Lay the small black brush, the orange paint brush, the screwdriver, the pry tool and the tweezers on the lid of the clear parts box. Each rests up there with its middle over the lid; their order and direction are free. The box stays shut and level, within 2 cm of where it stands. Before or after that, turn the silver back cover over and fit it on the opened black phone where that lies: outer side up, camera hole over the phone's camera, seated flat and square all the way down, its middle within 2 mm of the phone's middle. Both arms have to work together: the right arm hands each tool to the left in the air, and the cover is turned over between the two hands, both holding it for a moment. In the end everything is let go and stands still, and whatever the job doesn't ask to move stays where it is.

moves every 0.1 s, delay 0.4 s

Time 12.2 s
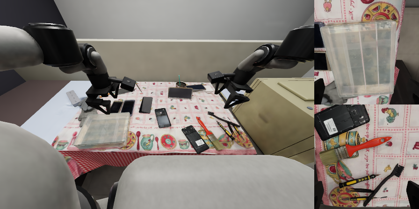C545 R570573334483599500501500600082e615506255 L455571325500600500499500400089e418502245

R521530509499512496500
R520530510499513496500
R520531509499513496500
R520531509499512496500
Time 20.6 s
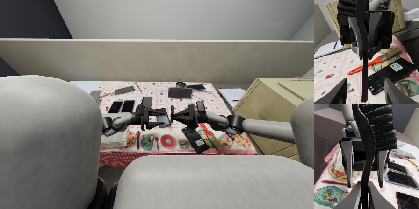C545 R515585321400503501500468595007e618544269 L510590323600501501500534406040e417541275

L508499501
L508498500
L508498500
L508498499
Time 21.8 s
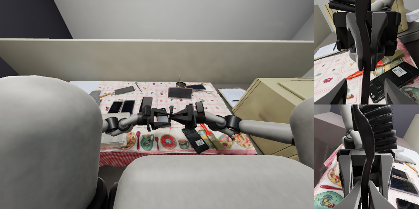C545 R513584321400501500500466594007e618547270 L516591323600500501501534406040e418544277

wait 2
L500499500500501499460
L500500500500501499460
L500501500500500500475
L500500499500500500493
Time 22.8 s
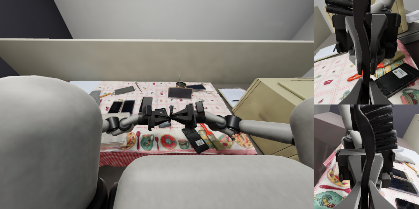C545 R513584321400500500500466594008e618547270 L516591323600499500501535406007e418544278

hold
hold
R500500499500500500528
R500500500500500500527
R501500500500500500521
R500500500
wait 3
R513501500501498498500 L489501501501501502494
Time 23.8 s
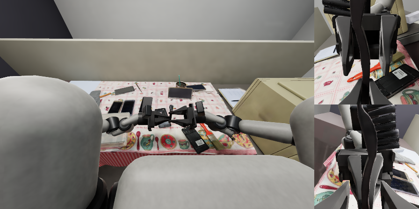C545 R513584321400500500500466594033e618547270 L516590323600499500501535406007e418544278

R526503500503496496500 L478500501502502504494
R532507504507493491500 L470501504505504508494
R530509505511491489500 L469500507508506512494
R524506505512490489500 L473499507509508513494
R521508504512489488500 L477499506509508513494
R518508503512489487500 L478501506509508513494
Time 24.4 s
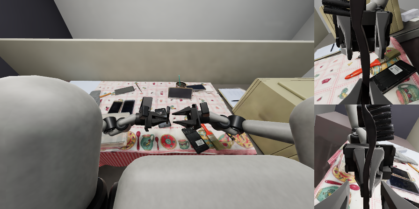C545 R519586320400504495494464593033e619545269 L512591322600503497496536407007e417542276

R517508504512489488500 L478501505509508514494
R516507503512488488500 L478501505509508514494
R517508504512489488500 L478501505509509514494
R516507504512489488500 L478502506509509515494
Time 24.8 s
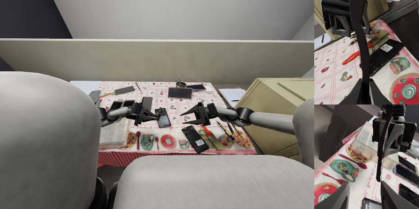C545 R529589321404521483475452584033e619541269 L502592324597520488480544413007e416535275

R517508504512488488500 L478501505510509514494
R516507504512488488500 L478500505510508514494
R516507505512489489500 L477501505509508514494
R516507505512489489500 L477502506509508514494
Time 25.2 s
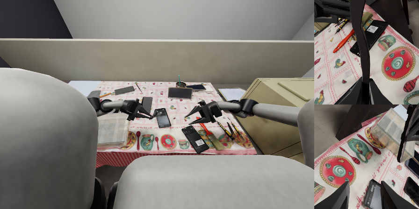C545 R535593322411538474456446572033e619539271 L495592326591537481463548421007e416531275

R517508505512489488500 L477502506509508514494
R516507505512488488500 L478503505509509514494
R517507505512488488500 L477503506509509514494
R517507505512489488500 L477503506509508514494
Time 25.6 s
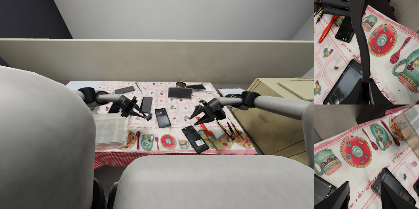C545 R542597323426559468434445552033e618538273 L486594327577559476443549434007e417526274

R517507505512489488500 L479503505509509514494
R516506505512488488500 L479504505509509514494
R515506505512488489500 L479504506509509514494
R516506505512488489500 L479505505509509514494
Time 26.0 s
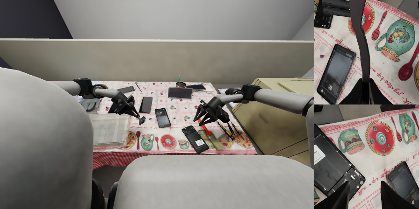C545 R549601324442575468419451532033e617538275 L478595329562575476427544448007e417523274

R516506504512489489500 L480504504509509513494
R516507503512489488500 L480505505509509513494
R517508503511489488500 L479506505509508513494
R518508503511489488500 L481506506509508513494
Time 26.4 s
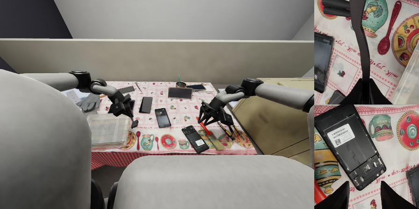C545 R557605325461588474408462510033e617537275 L469598332543588480414533462007e418521274

R517508503511489489500 L481506506509508513494
R514510502510490490500 L483505507508508511494
R512512501508492492500 L486504505507506508494
R509511500506493494500 L489503504505504507494
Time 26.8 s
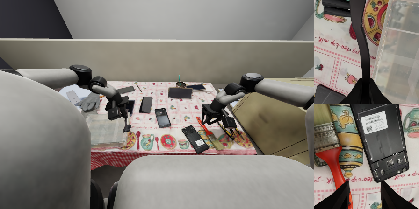C545 R563608327481597485403479489033e618537274 L460602333523596487405519477007e418519273

R506509500503496497500 L493502502503503505494
R502508500501498499500 L496502502502502503494
R501506501 L498501501502502502494
R500505501501499500500 L498501501
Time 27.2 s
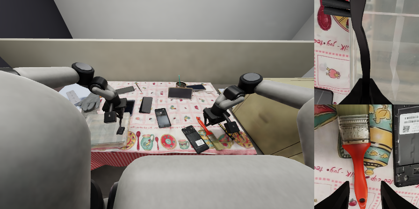C545 R569612329496600497403496474033e619539273 L454604335507600495401506488007e417518272

R499504501502499500500 L498500501502501501494
R498504501 L498501501
R499504500501499500500 L498500501501500501494
R501503502 L498501501501501501494
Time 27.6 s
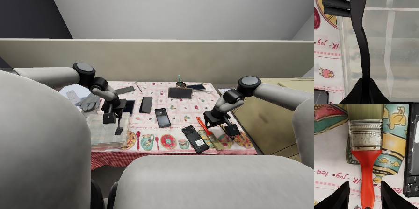C545 R571616328500600498404499472033e619541272 L452605335502600498400502491007e417518271

R499501501
R498499502
R498499502 L501499501
R498499502 L501498501
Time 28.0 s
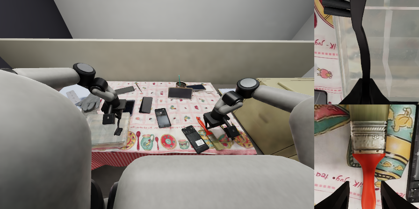C545 R572618328501600500405501470033e619542272 L451606335501600499400501492007e417518271

R499498502
R498498502
R499499501
hold
hold
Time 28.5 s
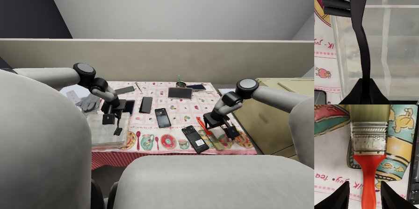C545 R572618328501600500405501470033e619542272 L451606336501600499400501492007e417518271

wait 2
R497505503 L501505500
R495509506500501499500 L502509499
R495509504 L502508499
R499510501 L503507499
R501510500 L503508499
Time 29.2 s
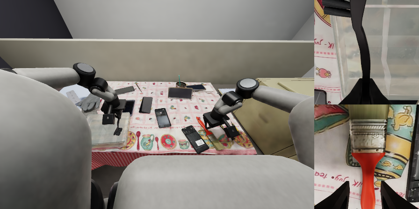C545 R571618329500600500405500470033e619542272 L451606336501600499400501492007e417518271

R501510500 L502509498
R500508499 L503507498
R501507500 L504506499
R501507499 L504506499
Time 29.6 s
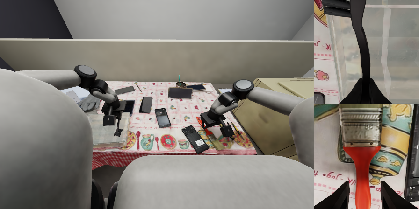C545 R569620331500600501405500470033e618546274 L451608336500600500400500492007e417519271

R501507499 L504506499
R501507500 L504506498
R502506500 L504506498
R501504500e500497500 L504506498
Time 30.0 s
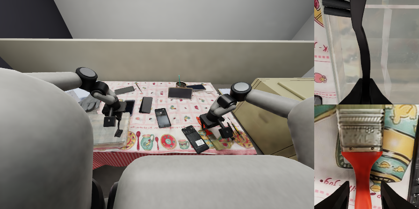C545 R569623330501600501405501470033e618548274 L450610336500600500400500492007e417520271

L503505498
L503503498
L502503498
L502503498
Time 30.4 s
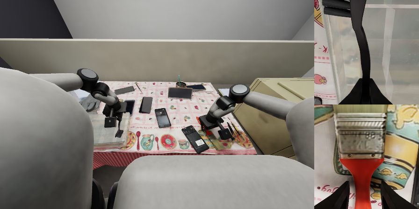C545 R569626330501600500405501470033e618549274 L451611336500600501400500491007e417521272

L502503498
L502502499
hold
hold
hold
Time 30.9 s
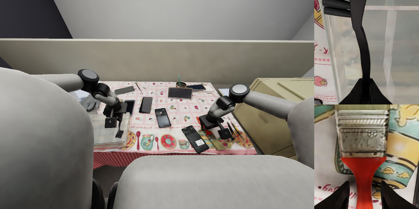C545 R570626331501600501404501470033e618549274 L451611336500600500400500492007e417521272

hold
R500500500500501500467 L500500500500499500540
R500500500500501500467 L500500500500499500540
R501500500500500500482 L500500499500500500540
R501500500500500500484 L499500500500500501521
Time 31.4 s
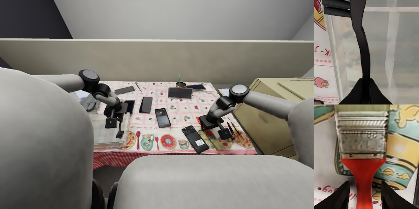C545 R570626330501600500404501471033e618549274 L452612336501600500400501492007e417521272

R501500499500500500484 L499500499500500500507
R500499500500500500484 L500500500
hold
hold
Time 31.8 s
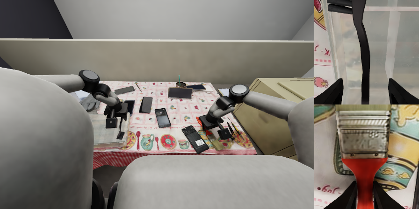C545 R569626331501600501404501471017e618548274 L452612336500600500400500492051e417521272

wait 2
R498487500499501502490 L502488499499499499500
R496474499498503503490 L503476499498498498500
R492467499494507506490 L509469498496495493500
R488468499491510508490 L511469496494493490500
R486476500490511509490 L511477495493491489500
R484482499490511510490 L513483495492491489500
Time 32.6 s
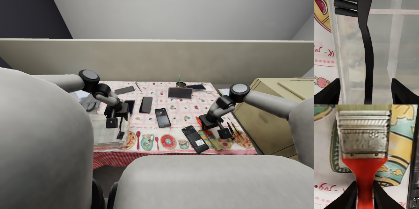C545 R568623330498600499404497472017e618547274 L453610335503600498400502491055e417521272

R482488498490511511490 L514488494492491488500
R482490497489511511490 L514490494492492488500
R482490497489511511490 L515491493491492487500
R482490498489510511490 L515491493491492487500
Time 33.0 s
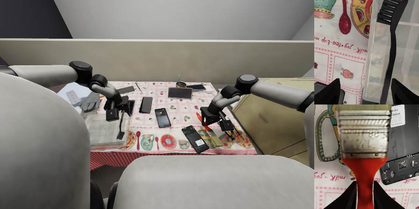C545 R562611329484598487403482487017e617539276 L460599333518598490403516481055e417517271

R482490497489510511490 L515491493491492488500
R482491497489511511490 L515492492491492488500
R481491497489511511490 L515492493491491488500
R482491497489511511490 L515492493491491487500
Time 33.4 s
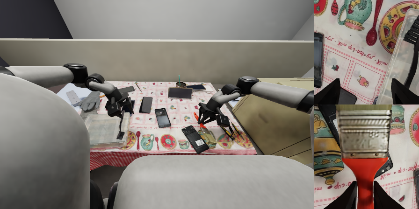C545 R555607327464590476407465506017e616538277 L466595331538591483411531467055e417517271

R481491496488511512490 L514492494491491487500
R481491496488512512490 L514492494491491487500
R482492496488512511490 L515491494491490487500
R483492495488511511490 L515490495492490487500
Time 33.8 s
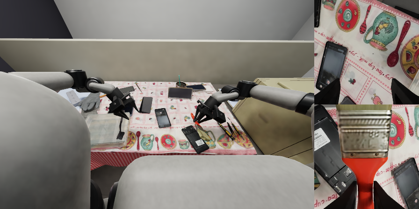C545 R547603326447579470415453526017e616539277 L474591327556580477422541454055e417518271

R481490496489511512490 L517490494492491487500
R481490496488511512490 L518490494491491487500
R482491495488511512490 L517490494491491487500
R482491495488511512490 L516489494491490486500
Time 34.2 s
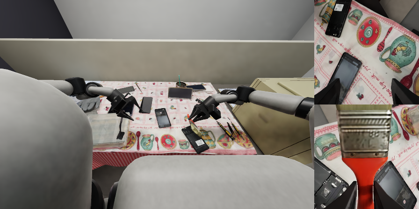C545 R540599326430564469429446546017e616539276 L480587325572565476436547439055e416520269

R482491495488511512490 L516490494491490486500
R481490496488511512490 L516491494491491487500
R482490496488512512490 L517490495491491487500
R482490496488512512490 L516489496491491487500
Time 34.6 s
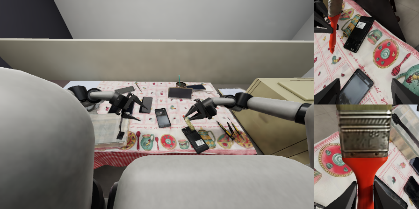C545 R532594325416547472448444564017e617541275 L487583323585548478453550427055e416521268

R482491496488511512490 L517490495491491487500
R482490496488511512490 L518490495491490487500
R483490496488511512490 L523490495491491487500
R484491496489510511490 L524490496492491487500
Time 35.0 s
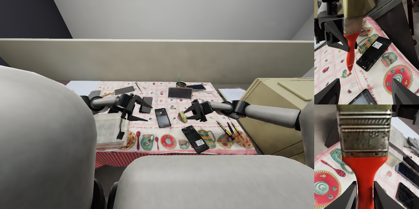C545 R524590324406527480468449580017e618542273 L495579320595528484472547416055e415522266

R491496498493506506490 L516494498495495492500
R494497498496503504490 L516497498497498496500
R495497500496504504490 L517498500498498497500
R494497499496503504490 L519496497498498496500
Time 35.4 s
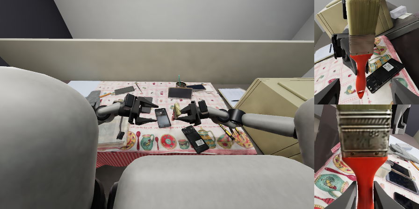C545 R517586322401509492489458590017e618544271 L502575318599509495491540409055e415524266

R495499498497502503490 L515498497498499497500
R498499500498502502490 L509499498
R498499498 L508500499
R498500498 L508500499
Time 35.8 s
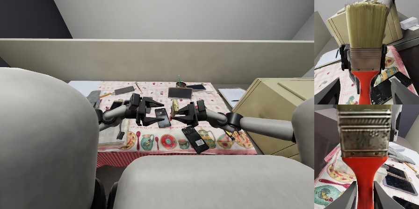C545 R515584322400503498497463593017e618546270 L509573318600502500499536407055e415526267

L509499499
L508500499
L507500499
L507499499
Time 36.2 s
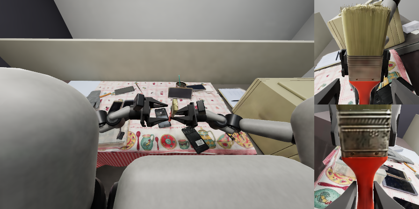C545 R515584322400501500499464593017e618546270 L512573318600500500500534406055e415528268

L507499499
L506499499
L504500499
L502500499
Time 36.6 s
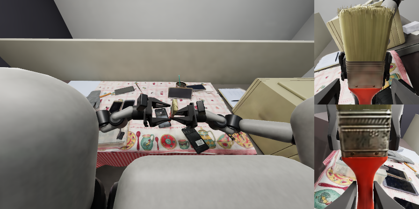C545 R514584322400501500500465594017e618546270 L514573317600500500500534406055e415528270

hold
hold
hold
hold
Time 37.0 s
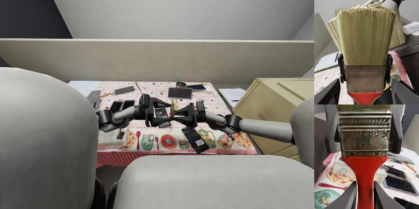C545 R514584322400501500500465594017e618546270 L516573317600500500500534406055e416529270

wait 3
L500500500500500500460
L500500500500500500460
L500500500500500500460
L500500499500500500463
L500500499500500500463
L500500499500500500463
hold
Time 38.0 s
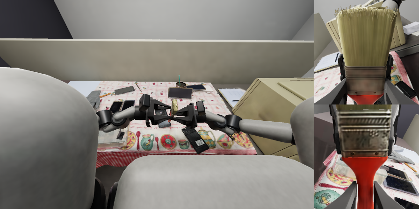C545 R514584322400501500499465594017e618546270 L516573317600500500500534406038e416529271

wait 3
R500499501500500500516
R500499501500500500516
R500500500500500500514
L499499503
L499499504
L499500503
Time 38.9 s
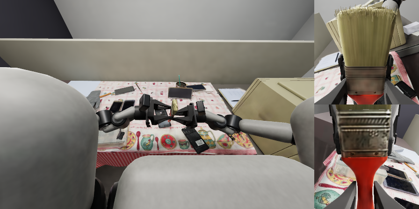C545 R514584322400500500500466594024e618547270 L516573317600500500500534406038e416529271

L499500502
R514501500502498498500 L488500502501501501490
R528502500503497496500 L476501502502502503490
R537508502506493492500 L468505503505504508490
R539510505510491488500 L467507502508506512490
R533508505512489488500 L471505502509507513490
